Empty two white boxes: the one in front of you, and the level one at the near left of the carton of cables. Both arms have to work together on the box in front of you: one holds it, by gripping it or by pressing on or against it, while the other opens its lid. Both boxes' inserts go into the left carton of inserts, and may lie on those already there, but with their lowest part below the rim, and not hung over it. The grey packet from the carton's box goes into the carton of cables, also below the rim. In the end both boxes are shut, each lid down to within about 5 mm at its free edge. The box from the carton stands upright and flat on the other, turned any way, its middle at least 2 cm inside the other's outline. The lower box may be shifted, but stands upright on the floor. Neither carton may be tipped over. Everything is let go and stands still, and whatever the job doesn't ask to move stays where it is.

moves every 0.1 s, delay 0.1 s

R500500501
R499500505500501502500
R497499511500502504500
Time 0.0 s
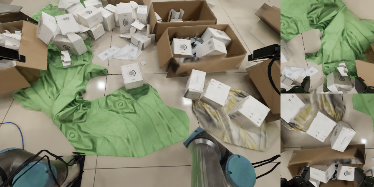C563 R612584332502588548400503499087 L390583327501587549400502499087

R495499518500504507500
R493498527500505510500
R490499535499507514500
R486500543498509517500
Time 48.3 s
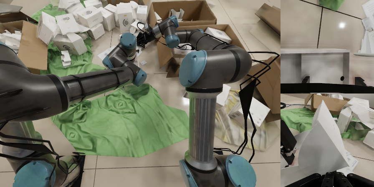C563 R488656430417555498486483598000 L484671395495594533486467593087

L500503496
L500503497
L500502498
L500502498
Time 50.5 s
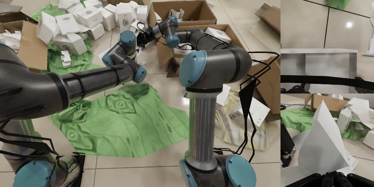C563 R488656430417555498486483598000 L484672392496597525486475596087

L500503496
L500503497
L500502498
L500502499
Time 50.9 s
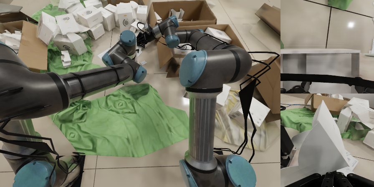C563 R488656430417555498486483598000 L484673392496597523486477596087

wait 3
L500502499497500500500
L500503499494500499500
L500504498492500499500
L500504498493500499500
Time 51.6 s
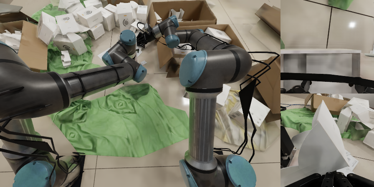C563 R488656430417555498486483598000 L484673391497598521485479597087

L500504498492500499500
L500504498492500499500
L500505498491500499500
L500504498492500499500
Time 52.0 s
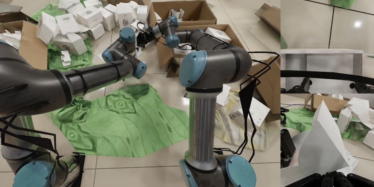C563 R488656430417555498486483598000 L484674391498599514485485598087

L500503499494500499500
L500503499496500499500
L500502500
hold
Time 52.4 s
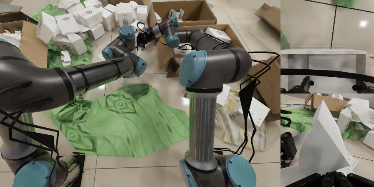C563 R488656430417555498486483598000 L484675390498600509485491598087

hold
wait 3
L500500499502500501500
L501499497503500501500
L501499497504500501500
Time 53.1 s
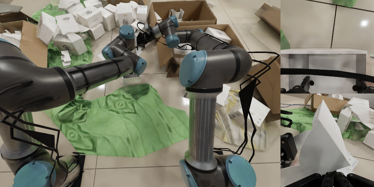C563 R488656430417555498486483598000 L484675391499600508485492599087

L501497495510500502500
L501495494515500502500
L501495494517500503500
L501495494518500502500
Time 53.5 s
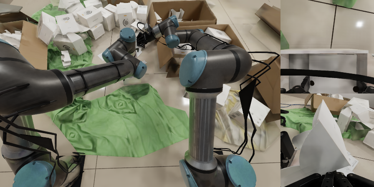C563 R488656430417555498486483598000 L485675390497599515485485598087

L501496496516500502500
L500497498515500502500
L500499500515500502500
L500499500512500501500
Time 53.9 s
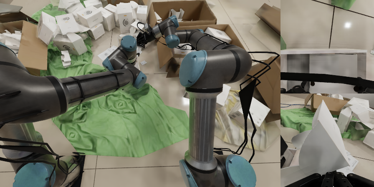C563 R488656430417555498486483598000 L485674389495596528486471595087

L500499500509500501500
L500498500505500500500
hold
L500498500
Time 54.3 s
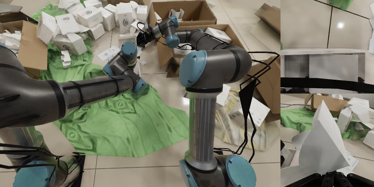C563 R488656430417555498486483598000 L485674389494593536486464592087

L500498500
hold
hold
hold
hold
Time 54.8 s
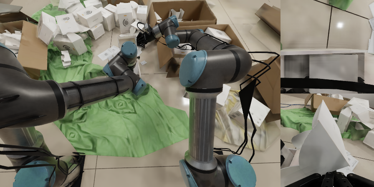C563 R488656430417555498486483598000 L485674389495593537486463592087

hold
hold
L500500500500500500482
L500500501500500500482
L500500501500500500482
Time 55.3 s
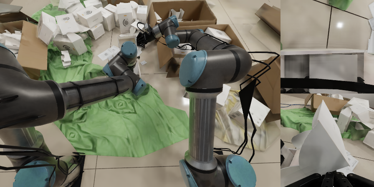C563 R488656430417555498486483598000 L485674389495593537486463592087

hold
L500500501500500501485
L500500501500500500485
L500500501500500500485
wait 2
L501491497
L501482494
L501468492
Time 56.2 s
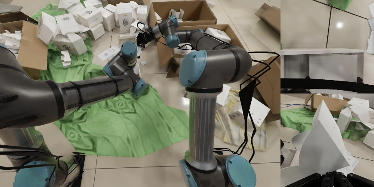C563 R488656430417555498486483598000 L485673389494593537486463592084

L502457490
L502444492
L501434495
L494427497
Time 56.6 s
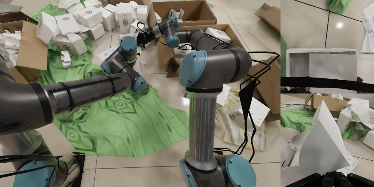C563 R488656430417555498486483598000 L485666388495593537486463592084

L488423498
L468427497498499500490
L450431497497498500490
L436436496496498500490
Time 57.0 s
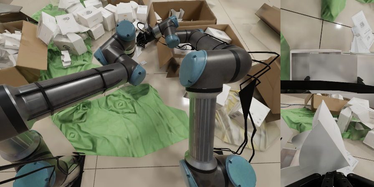C563 R488656430417555498486483598000 L482647387495593536486463592084

L446453496497498500490
L442455496497498499490
L438455496497498499490
L431451496496498499490
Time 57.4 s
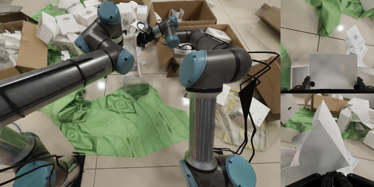C563 R488656430417555498486483598000 L468633386494594534484466593084

L425448496496498499490
L441459496497498499490
L439458496497498499490
L437456495496498499490
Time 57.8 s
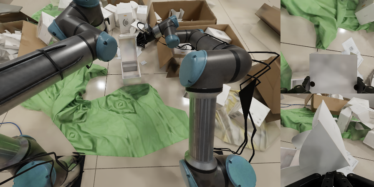C563 R488656430417555498486483598000 L452622385494595531483469593084

L431452495496498499490
L444461496497499499490
L461472497
L477484498
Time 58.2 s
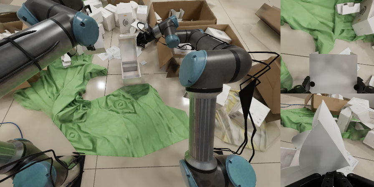C563 R488656430417555498486483598000 L437612384495596528481472594084

L489491499
L495496499
L497498499
L499499499
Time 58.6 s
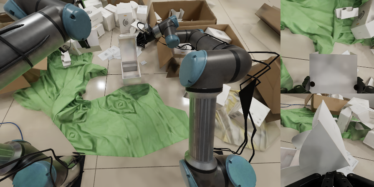C563 R488656430417555498486483598000 L433609384495596527481472594084

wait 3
L494499504499500501490
L478498515498499501490
L453497531496498502490
L421498549494497502490
L385500563492496503490
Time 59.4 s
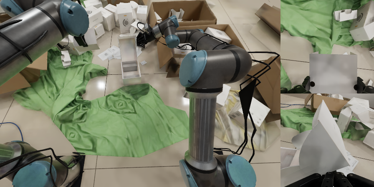C563 R488656430417555498486483598000 L428608387494596526480473594084

L400501552493497502490
L371504555492497502490
L401505539494498501490
L367509540492497500490
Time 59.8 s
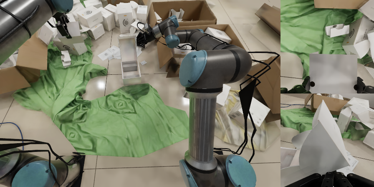C563 R488656430417555498486483598000 L403608401492598520478479595084

L396508528494498500490
L358513526493497499490
L388512517494497499490
L351518510493497498490
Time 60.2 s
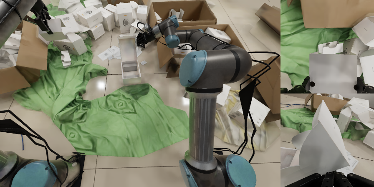C563 R488656430417555498486483598000 L374610409491599514476484596084

L383515505495497498490
L350521494494497497490
L384517492495497497490
L358523479495497496490
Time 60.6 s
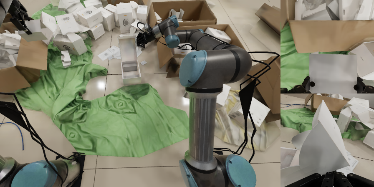C563 R488656430417555498486483598000 L343613410493599509474489596084

L392519481496498497490
L373524469496497496490
L405519474497498497490
L394522465497498497490
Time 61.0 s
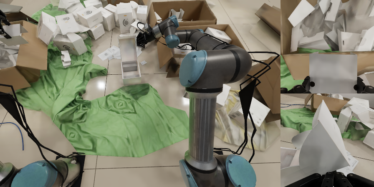C563 R488656430417555498486483598000 L317617406495600506471493596084

L399522462498498497490
L413519465498498497490
L437515473499499498490
L461510483
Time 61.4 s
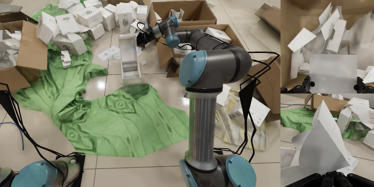C563 R488656430417555498486483598000 L290622397498600504469495595084

L480507490
L490504495
L496503498
L498503499
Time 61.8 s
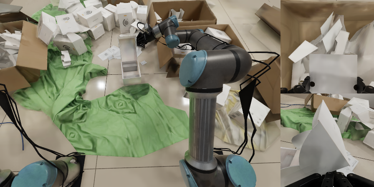C563 R488656430417555498486483598000 L283624394498600504469496595084

L499502500
L499502500
L499502500
L499502500
L499502500
L499502500
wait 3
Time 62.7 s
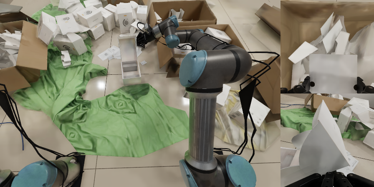C563 R488656430417555498486483598000 L282624394498600504469496595084

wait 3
L501506500
L501512500
L501518500
L501520500
L501520500
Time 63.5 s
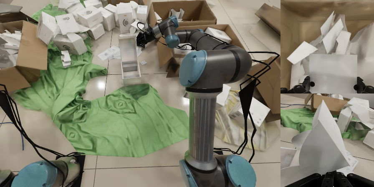C563 R488656430417555498486483598000 L282627394499600503469497595084

L501515500500499500514
L501509500
R502486485 L501490500
R504471470 L502473499
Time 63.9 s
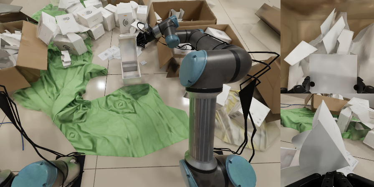C563 R488656430417555498486483598000 L282632394499600503469497595085

R507460454 L513460493501501498500
R508453443 L524454488501503497500
R510451437 L537452481502504495500
R510451434 L545447477503505495500
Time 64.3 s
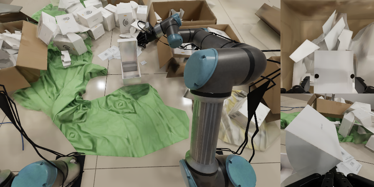C563 R489647421417555498486483598000 L284624392500600503469497595087

R511449442 L552447473503506494500
R511448450500500499500 L556447471504506493500
R520448469501500496500 L558446469504506493500
R528447484501501493500 L559445469504506493500
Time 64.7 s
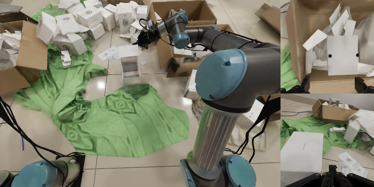C563 R492635407417555498486483598000 L296612387505600506473496596087

R537448497501502490500 L560445468504506493500
R542447506502502488500 L560445468504507493500
R546445511502502486500 L561445468504507492486
R547445513502502486500 L561445468504507492486
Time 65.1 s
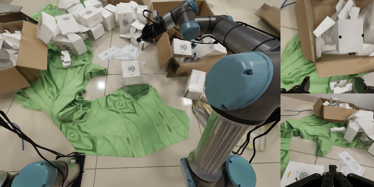C563 R500623405421561499486483598000 L310599379511599509478494597087

R537458510502502489500 L546458476503505494486
R525471507501501492500 L532471483502503496490
R515483503501501496500 L518483490
R508491502 L510491494
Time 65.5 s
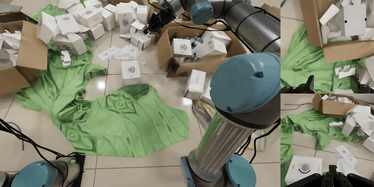C563 R508613408427568501486483598000 L321589374517598510482493598073

R504495501 L505495497
R502497501 L503497498
R501498500 L502498499
L502498499
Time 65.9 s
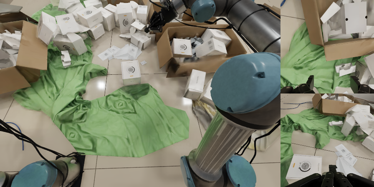C563 R510611408428569502486483597000 L323587372518598511482493598073

L501498499
L501498499
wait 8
R508504508499501499500
R531512528497503498500
R564526555494507496500
R603542580491511494500
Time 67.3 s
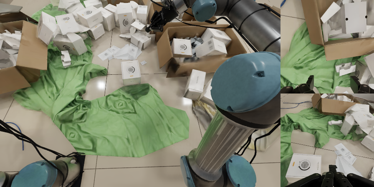C563 R513612410429570502487483598000 L323587372518598511482492598073

R591538569492510495500
R617549575490512495500
R589538554492508496500
R612547557490510496500
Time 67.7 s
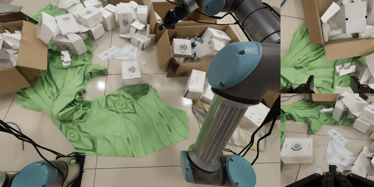C563 R535621428432573503495491599000 L323587372518598511482492598073

R586537540492507497500
R603545541491509497500
R605546535491509497500
R594542529492508498500
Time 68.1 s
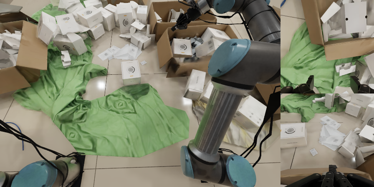C563 R559631440434575503502498600000 L323587372518598511482492598073

R570531520494506499500
R544520511496503499500
R523512506
R511506503
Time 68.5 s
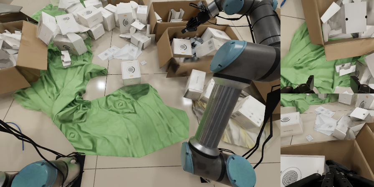C563 R577639445436577502507503600000 L323587372518598511482492598073

R505504501
R502502501
R501502500
hold
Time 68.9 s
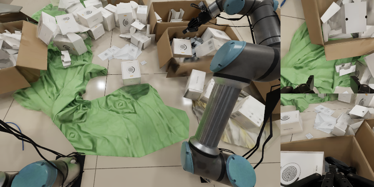C563 R579640446436577502507504600000 L323587372518598511482492598073

hold
L504502505
L516506519500501500500
L535512540501502501500
L561520565502503501500
L591527588503503501500
L580524574503503501500
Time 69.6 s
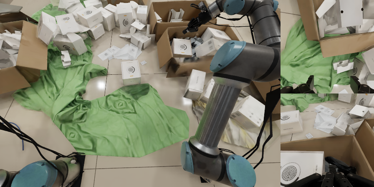C563 R579640446436577502507504600000 L331589381518598511483491598073

L607530586504503500500
L583523563503503500500
L616530576504503499500
L592524557503503499500
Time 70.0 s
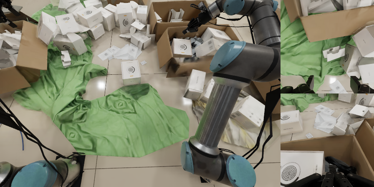C563 R579640446436577502507504600000 L353595400518597514486488598073

L633532570504504499500
L606526552503503499500
L651534560504504498500
L620527544503503498500
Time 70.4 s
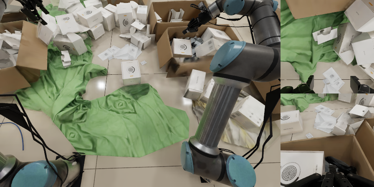C563 R579640446436577502507504600000 L380602416519597516489486598073

L667536547504504496500
L631528533503503497500
L599522522502502498500
L639529519503503496500
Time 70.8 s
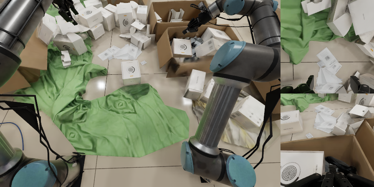C563 R579640446436577502507504600000 L414609427522596519491483598073

L609523513502503497500
L668534507503504495500
L635528503502504496500
L603522500501503497500
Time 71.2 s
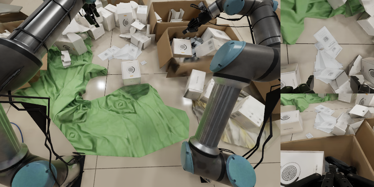C563 R579640446436577502507504600000 L439614431524595520493481598073

L641529488501504495500
L610523488501503496500
L663532472501504493500
L629526475501503495500
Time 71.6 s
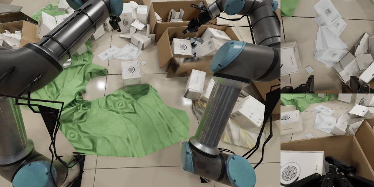C563 R579640446436577502507504600000 L474621430529593521495480598073

L598520479501502496500
L627526462500503494500
L598521469500503496500
L638529447500504493500
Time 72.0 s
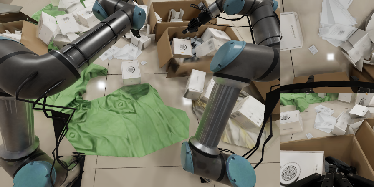C563 R579640446436577502507504600000 L500626425533592521496479598073

L608523456500503495500
L631528438499504493500
L599522451499503495500
L612525437499504494500
